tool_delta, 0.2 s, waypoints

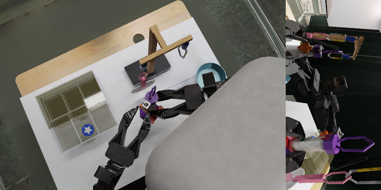R 27 817 110, -95 30 -13, -7 20 98, 30. L -2 762 87, 44 -3 90, 90 -7 -44, 29. Camera 1023, 0 98 18, 100 0 0

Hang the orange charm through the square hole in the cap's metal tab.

R500500500500500500470 L500500500499500500513
